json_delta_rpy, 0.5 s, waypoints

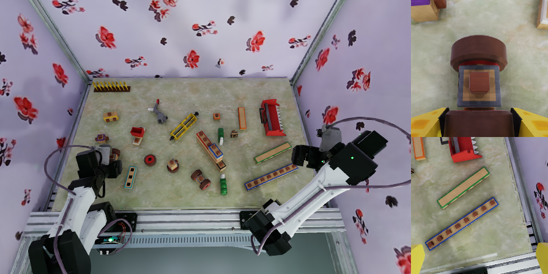R 151 -410 280, 51 -9 -85, -19 -98 0, 93. L 233 334 36, 65 2 -76, 2 -100 -1, 51. Camera -121 -44 912, 48 -3 -88, -2 -100 2

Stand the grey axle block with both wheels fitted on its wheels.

{"right": {"position": {"x": 0.1, "y": 0.1, "z": -0.1}}, "left": {"position": {"x": 11.3, "y": -1.2, "z": 2.8}, "rotation": {"roll": -0.5, "pitch": -3.5, "yaw": -1.0}, "grip": 0.10}}
